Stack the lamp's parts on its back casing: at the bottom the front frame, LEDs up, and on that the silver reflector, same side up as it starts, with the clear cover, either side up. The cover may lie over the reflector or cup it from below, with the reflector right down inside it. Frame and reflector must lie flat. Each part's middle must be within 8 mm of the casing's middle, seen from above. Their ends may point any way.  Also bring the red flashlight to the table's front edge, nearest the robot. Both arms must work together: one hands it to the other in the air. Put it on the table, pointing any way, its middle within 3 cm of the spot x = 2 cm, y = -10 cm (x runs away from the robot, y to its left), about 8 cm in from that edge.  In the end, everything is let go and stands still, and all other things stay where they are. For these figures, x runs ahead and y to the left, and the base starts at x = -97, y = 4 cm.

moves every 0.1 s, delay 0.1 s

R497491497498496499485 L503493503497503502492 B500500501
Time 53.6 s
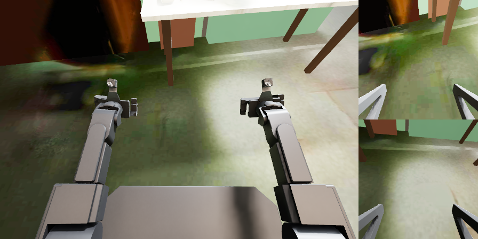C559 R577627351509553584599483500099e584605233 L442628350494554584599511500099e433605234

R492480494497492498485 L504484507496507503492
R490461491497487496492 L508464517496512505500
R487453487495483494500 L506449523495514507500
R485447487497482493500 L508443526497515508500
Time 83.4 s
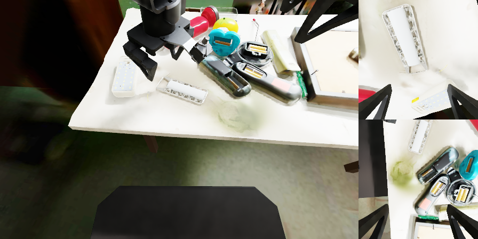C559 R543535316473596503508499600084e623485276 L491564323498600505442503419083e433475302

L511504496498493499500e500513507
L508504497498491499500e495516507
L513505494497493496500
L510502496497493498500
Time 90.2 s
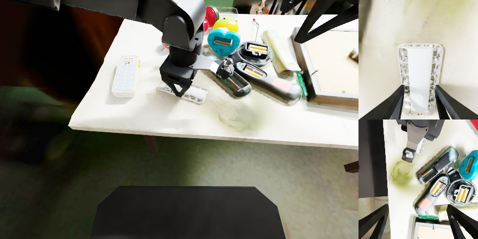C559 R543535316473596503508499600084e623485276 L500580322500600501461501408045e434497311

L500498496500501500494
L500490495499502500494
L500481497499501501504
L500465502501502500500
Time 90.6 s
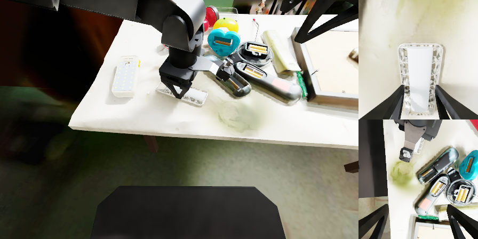C559 R543535316473596503508499600084e623485276 L500579319500600498460498408045e433495310

L499452506503504499500
L495462511504510499500
L491476512503516499500
L489490516502517499500
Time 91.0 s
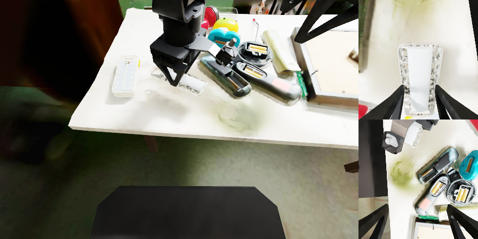C559 R543535316473596503508499600084e623485276 L497567319498600498444497417045e431488307

L489493518502516498500
L491495517502515498500
L491500514500515498500
L491500512499515498500
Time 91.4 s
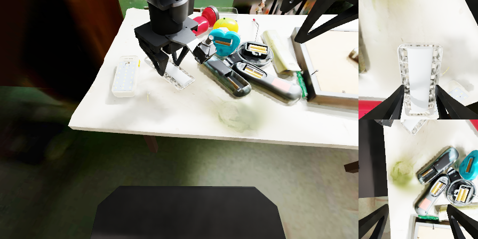C559 R543535316473596503508499600084e623485276 L491565323497600500423498436045e428491307

L491499514500515498500
L491498513500516497500
L492499512500516497500
L492500512499515497500
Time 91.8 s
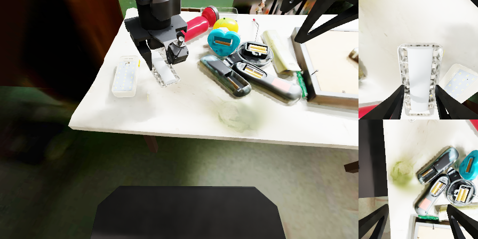C559 R543535316473596503508499600084e623485276 L486567329499600501410499457045e425497308

L491490504499518499500
L494487502502515500500
L494494494500513500500
L491498503502512502500
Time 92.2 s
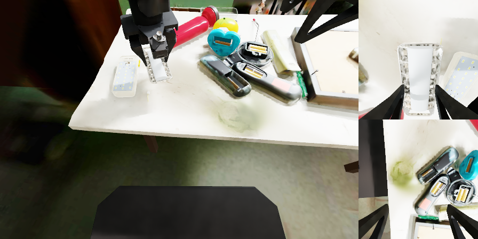C559 R543535316473596503508499600084e623485276 L484566331502600499403502476045e424490306

L488495502501509503500e507463488
L490495507503509502500e507469489
L490495504502509502500
L492497505502509502500
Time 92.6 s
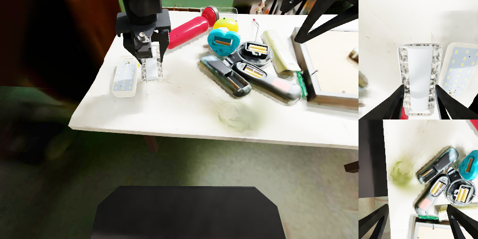C559 R543535316473596503508499600084e623485276 L481565332501600499401501490045e425481303

L493497503501506502500
L495495504
L498494503
L499495502
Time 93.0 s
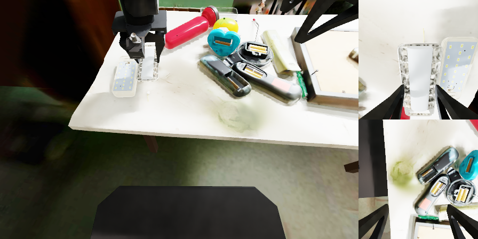C559 R543535316473596503508499600084e623485276 L479566332500600498400499495045e426479302

L499495503
L499496503
L499498502
hold
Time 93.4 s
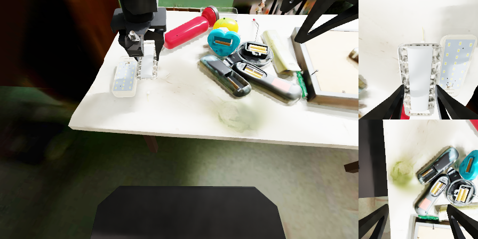C559 R543535316473596503508499600084e623485276 L479565332499600500400499495045e425478301

hold
L492501500
L484503499
L473505498
L471506497
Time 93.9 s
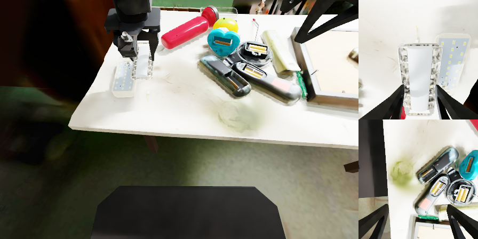C559 R543535316473596503508499600084e623485276 L475565333499600501400499495045e422478300

L477505497499500500500e477509493
L484507497e480513496
L491511495
L493515494
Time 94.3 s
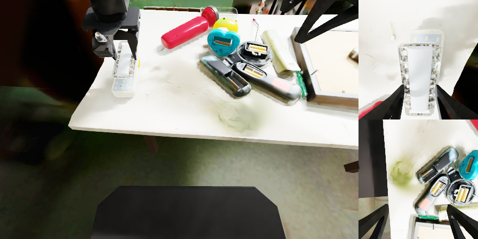C559 R543535316473596503508499600084e623485276 L465566333499600502400499495045e414479296

L494514494
L496514495
L498517495e493519505
L500518495e494522506
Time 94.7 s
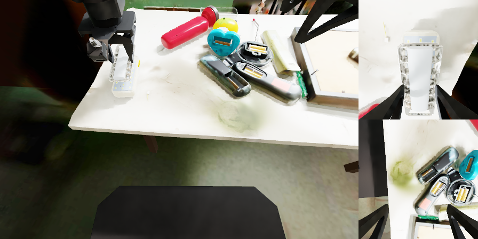C559 R543535316473596503508499600084e623485276 L462568334497600503400498496045e412482296

L505517493497501498500
L505509496
L505507497
L504509497
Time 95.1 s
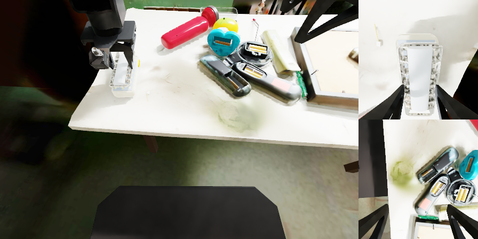C559 R543535316473596503508499600084e623485276 L462571333498600501400498496045e410485297

L504509497
L504507497
L504506497
L504506497e497510502
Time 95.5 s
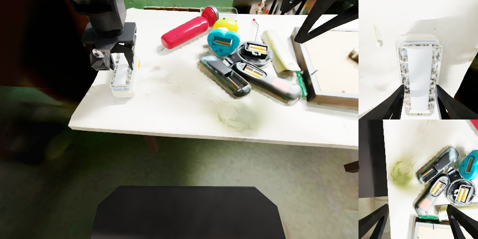C559 R543535316473596503508499600084e623485276 L462572332498600501400498496045e410486298

L504506497
L503505496
L501501498
hold
